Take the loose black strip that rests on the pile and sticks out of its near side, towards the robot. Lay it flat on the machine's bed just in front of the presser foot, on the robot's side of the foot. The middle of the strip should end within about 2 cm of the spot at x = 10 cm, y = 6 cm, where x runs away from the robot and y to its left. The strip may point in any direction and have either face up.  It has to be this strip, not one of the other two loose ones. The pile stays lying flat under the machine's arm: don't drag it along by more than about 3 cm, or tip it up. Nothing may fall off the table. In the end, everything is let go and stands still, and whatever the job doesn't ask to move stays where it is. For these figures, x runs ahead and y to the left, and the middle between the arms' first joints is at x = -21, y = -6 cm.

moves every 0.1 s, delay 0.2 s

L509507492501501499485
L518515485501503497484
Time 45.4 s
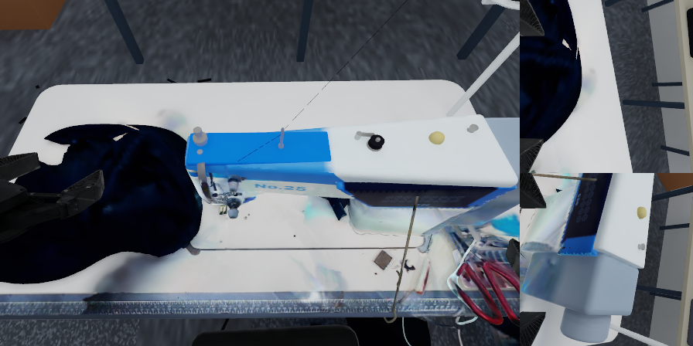C562 R594593279479558578596497528108e588549145 L429593304521557579596502473108e436582180

L524521479501504497461
L524522478502505498468
L525525477501505498479e504475457
L516519483500503498493e490477469
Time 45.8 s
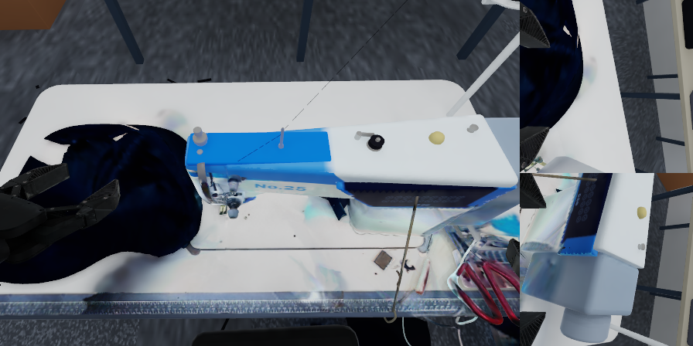C562 R594593279479558578596497528108e588549145 L438599297528553580594501467072e441578170

L517519482499505499475
L522519481501505500475
L526523478501505499481
L519518483500504498493e485478481
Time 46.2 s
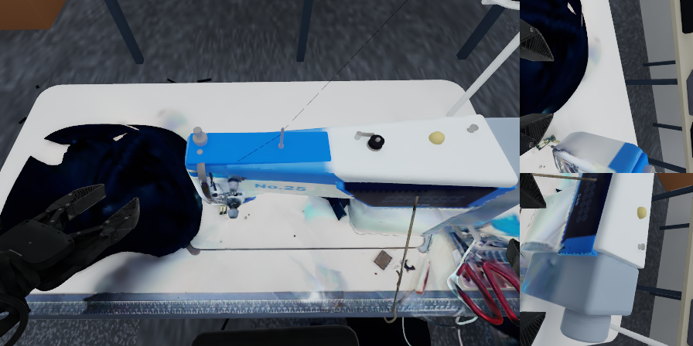C562 R594593279479558578596497528108e588549145 L447605291533551580592501461049e440569158

L519517485500504498472e476478486
L524519483501507500473
L529523480501508498480
L520517486501505499492e482487495
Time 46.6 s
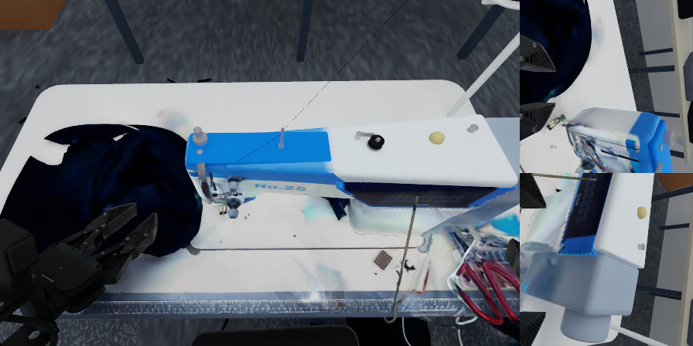C562 R594593279479558578596497528108e588549145 L454611286539548578589501455026e437563153

L521516488500504499480e478488498
L528517487501505499482
L532519486501505498489
L523514489501504498500e489497502
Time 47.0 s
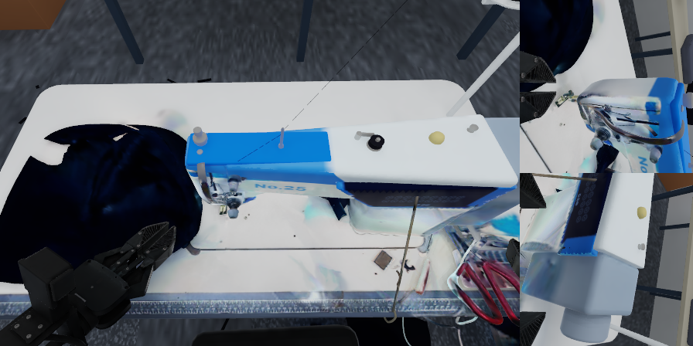C562 R594593279479558578596497528108e588549145 L465618280546545576586501448000e432559151

L524512493e490499504
L531513494501501499500
L537513494
L525509496
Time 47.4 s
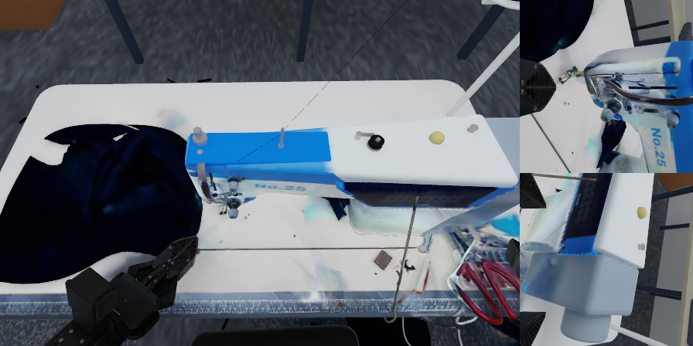C562 R594593279479558578596497528108e588549145 L476623278548543576584501446000e431560152

L526507499501500498500e497507507
L531508502e498510510
L538511500501500499500
L527507501
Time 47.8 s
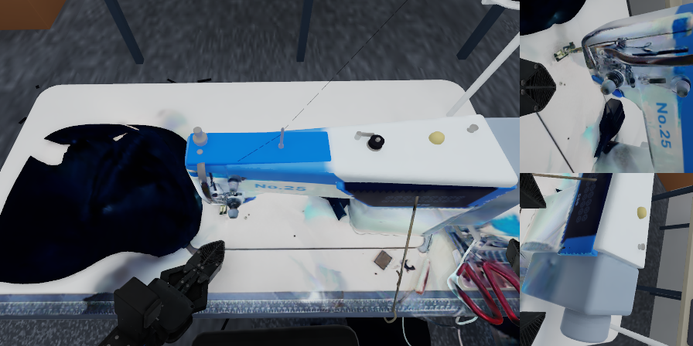C562 R594593279479558578596497528108e588549145 L487626277548542577585501447000e434563154

L528506502501500498500e502511510
L531507505e502515514
L538508505501500499500
L527505504
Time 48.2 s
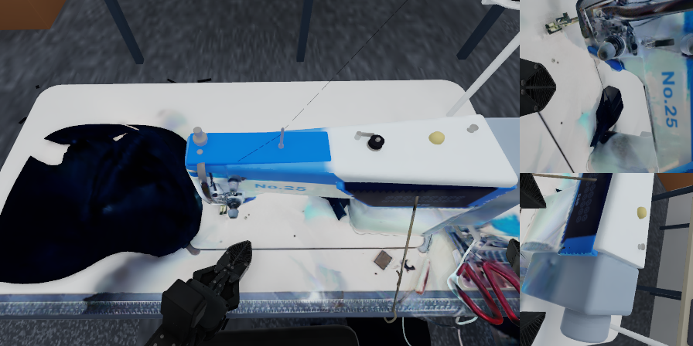C562 R594593279479558578596497528108e588549145 L499629279548540578585501448000e436568158

L527505505e504513514
L530507508501499500500e505516518
L538507509501499499500
L524504505
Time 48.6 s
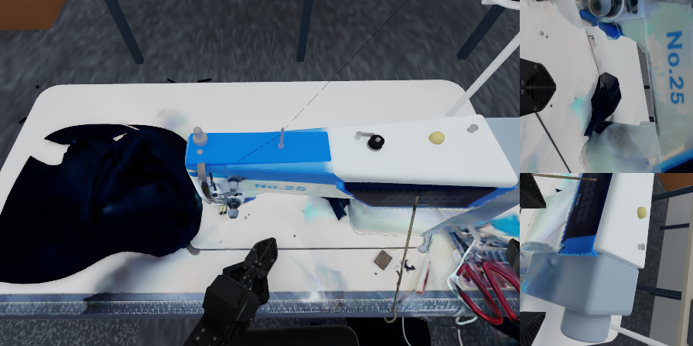C562 R594593279479558578596497528108e588549145 L509631281547539579586501449000e439572162

L523503506500499499500e504511515
L525506507500497500500e504513519
L529504507
L521503505
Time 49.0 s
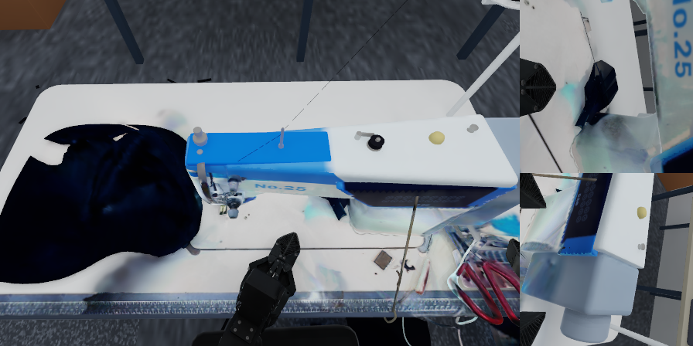C562 R594593279479558578596497528108e588549145 L519633284544538581588500452000e443577167

L515502505501499500500
L513503504501498500500e498508516
L514501503e493509518
L512501503500500500500
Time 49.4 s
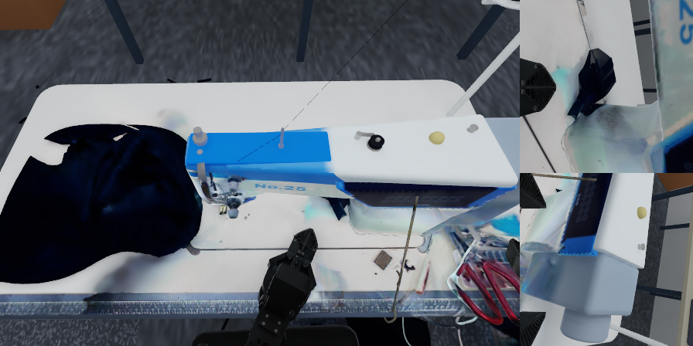C562 R594593279479558578596497528108e588549145 L526634286543538582589500454000e446580172

L509501502
L507502502e497505512
L506501502e493506515
L507501502501500501500
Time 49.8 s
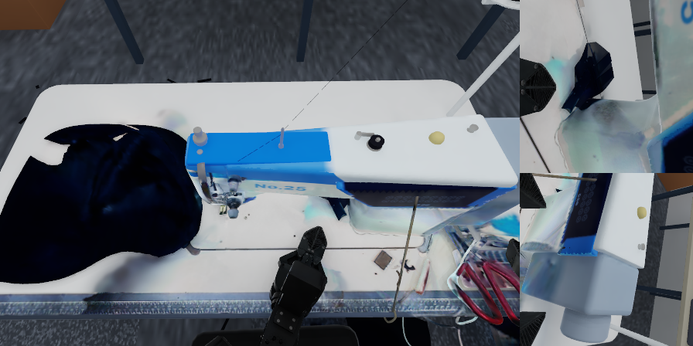C562 R594593279479558578596497528108e588549145 L530634287542538582589499455000e446583177

L507501501
L506502501
L503500501e495503509
Le493502509
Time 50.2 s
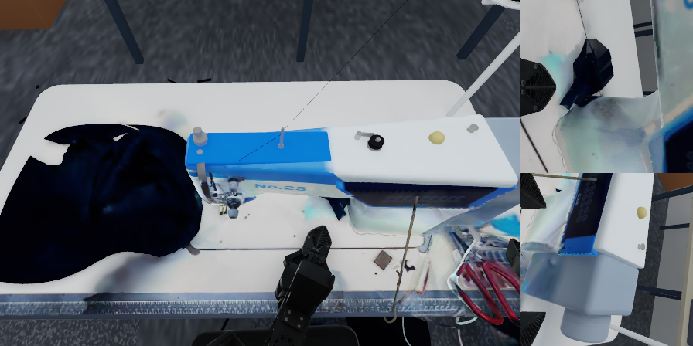C562 R594593279479558578596497528108e588549145 L532635288542538583589500455000e445584180

hold
hold
hold
hold
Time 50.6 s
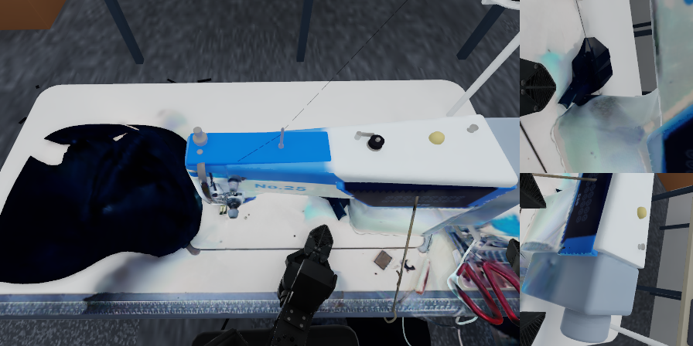C562 R594593279479558578596497528108e588549145 L532635288542537583589500455000e446585181

L505498505500494500500
L509497510500489500500
L518496513499488499500
L519499515499488500500e528508521
L520501516500491500500e520509528
L521503516501496500500
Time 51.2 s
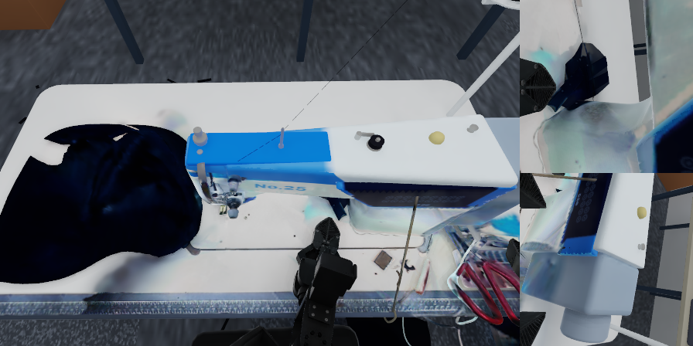C562 R594593279479558578596497528108e588549145 L537634294525538589596500473000e456586185

L516504513
L511506509500498500500
L505509505e497505523
L503510502e491505523
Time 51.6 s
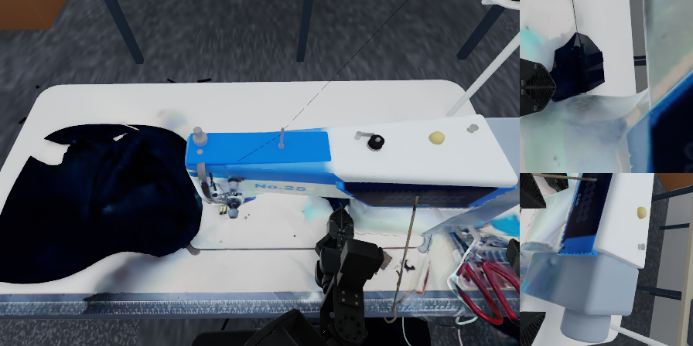C562 R594593279479558578596497528108e588549145 L543637298521538590597500477000e461588193

L501507502
L501507500
L497506498e489502512
L494506496e484502513
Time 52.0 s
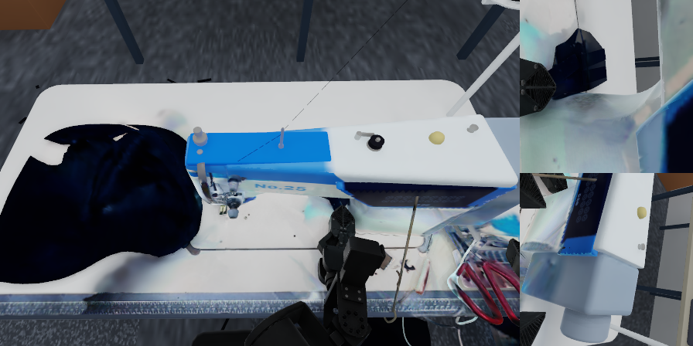C562 R594593279479558578596497528108e588549145 L543638300521537591597500477000e459589198

L489505495
L485505495
L482506494
L482506494e479500503
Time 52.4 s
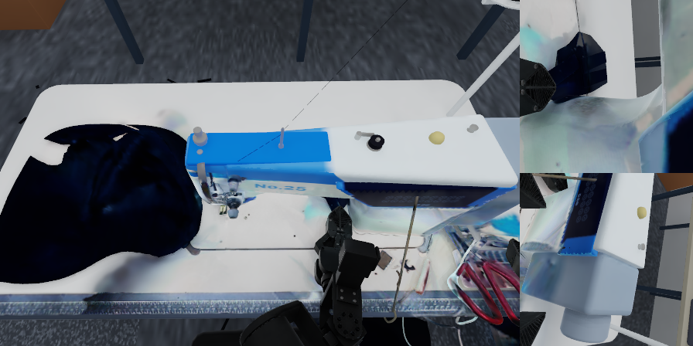C562 R594593279479558578596497528108e588549145 L540638299522537591597500477000e454590201

L484506494e479499506
L487505496
L492501497
L495496497
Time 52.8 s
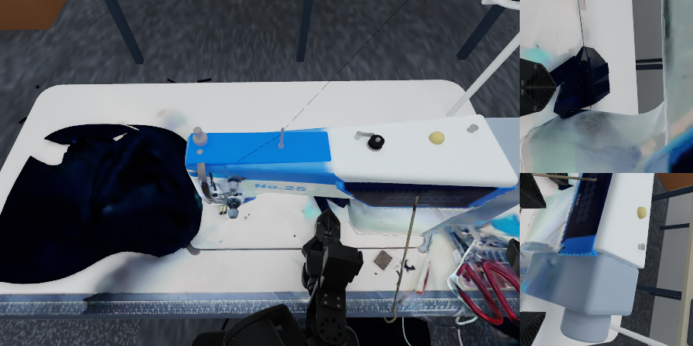C562 R594593279479558578596497528108e588549145 L535638297522537590597500477000e448589201

L498494498
L500493500e494500507
L502496501500500500519e496500510
L505496503501501500519
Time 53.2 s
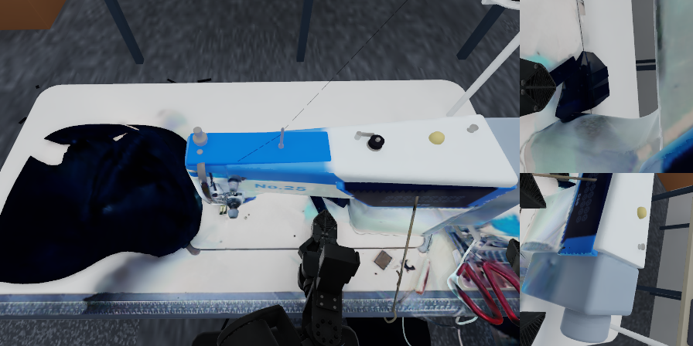C562 R594593279479558578596497528108e588549145 L534636296521538590597500477001e446589202

L505498502500501500537
L504500501500500500528
L503499501500500500518
L501500500500500500507e499500505
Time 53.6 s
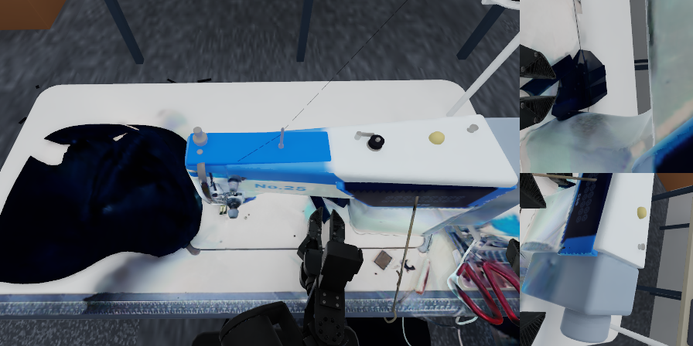C562 R594593279479558578596497528108e588549145 L535635297522538590597500477036e446589204

hold
hold
hold
hold
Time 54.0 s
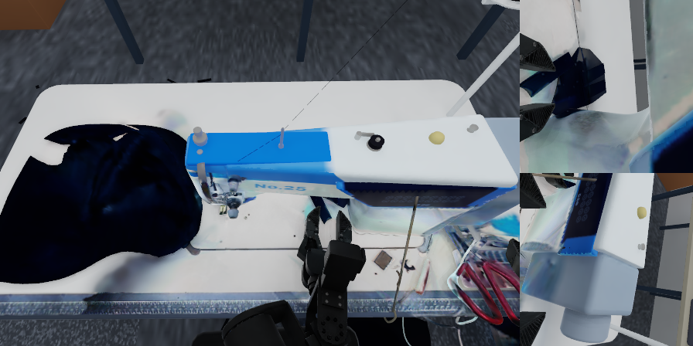C562 R594593279479558578596497528108e588549145 L535635297522538590597500476040e447590205

L499501502500494500500
L499503503500488500500
L502502502500486499500
L501504501499486499500
L501504502499486500500e528499508
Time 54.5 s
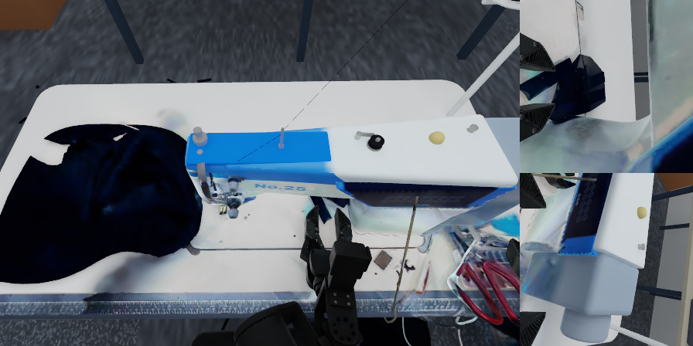C562 R594593279479558578596497528108e588549145 L535636299507537593600500493040e455590205

L501503503500486500500e526499519
L503503503501493500500
L504504502
L501505500
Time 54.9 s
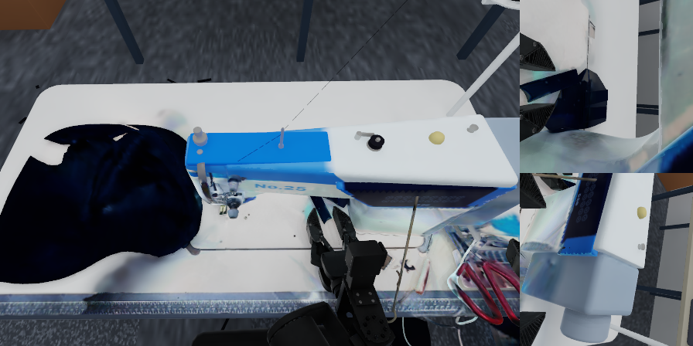C562 R594593279479558578596497528108e588549145 L534638299493537592600500508040e463590207

L502503500
L502502500500500500473e499500508
L501501500499500500473
L500501500500500500480
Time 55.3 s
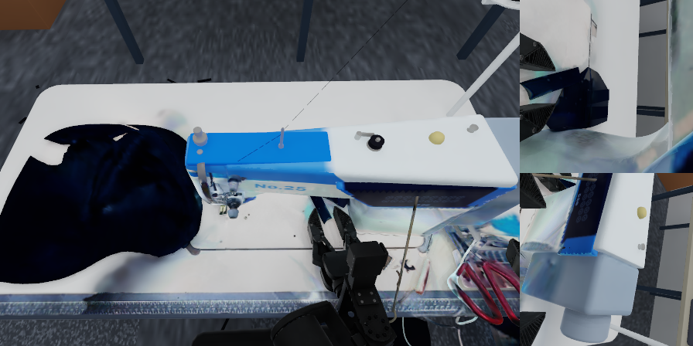C562 R594593279479558578596497528108e588549145 L535639299493537592600500508035e464589209

L499501499500500500492
L499502499500500501493
L500501499499500500493
L499497499
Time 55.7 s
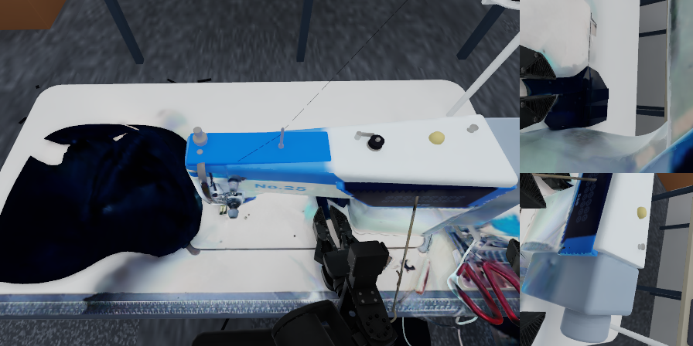C562 R594593279479558578596497528108e588549145 L535639300493537593600500508021e463589210

L499493499
L495488497500505500490
L492484496501510499490
L493488498501507499504
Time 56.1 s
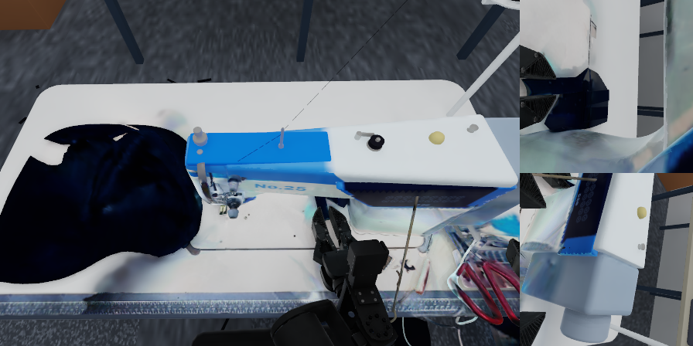C562 R594593279479558578596497528108e588549145 L533636298497538592600501503021e459590210

L499493500
L503495501501500499490
L502497501
L502497501500500500504
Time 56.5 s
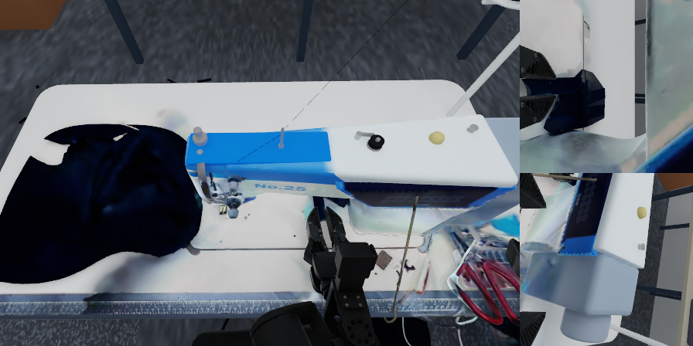C562 R594593279479558578596497528108e588549145 L532635298501538592600500499021e453590210

L502497501
L502497501501500499490
hold
L500500500500500500504
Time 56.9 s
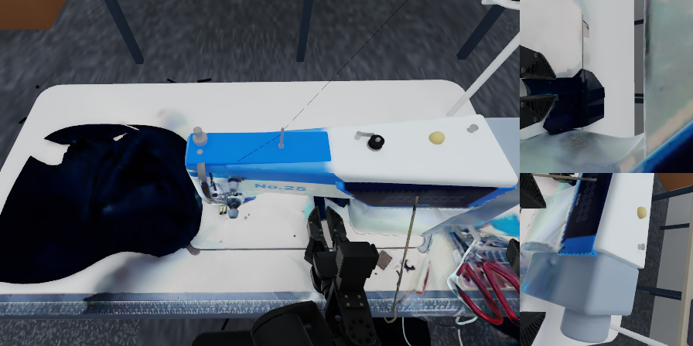C562 R594593279479558578596497528108e588549145 L532634298501538593600500499021e453590210

hold
L500500500500500500490
hold
L500500500500500500504
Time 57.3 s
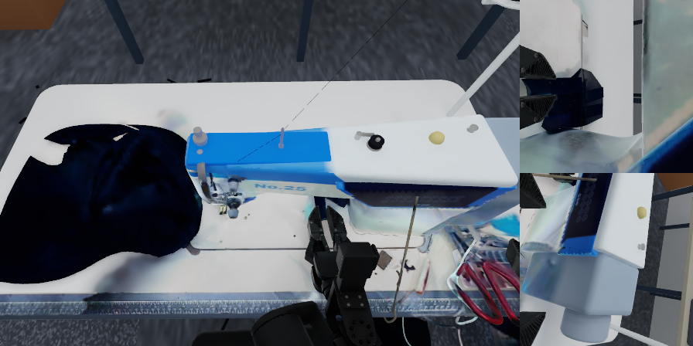C562 R594593279479558578596497528108e588549145 L532634298501538593600500499021e453590210

L491497495499505500500
L482494490499509500490
L471493486499512501490
L470492483498515500504
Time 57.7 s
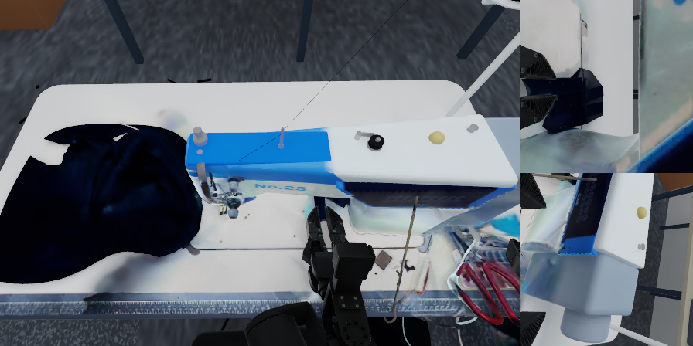C562 R594593279479558578596497528108e588549145 L529633297507538592600500493021e445589209

L477494488499511500500
L476496489499511501490
L472498487498515500490
L475500492500509501504
